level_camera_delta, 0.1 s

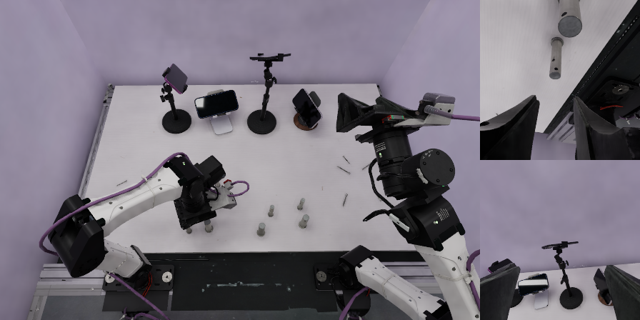R 246 464 423, -10 -28 96, 93 30 19, 86. L -156 858 323, 0 100 0, 34 0 -94, 35. Camera 960, 0 85 52, 100 0 0

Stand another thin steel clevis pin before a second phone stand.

R500500500500500500501 L500516501500509500501
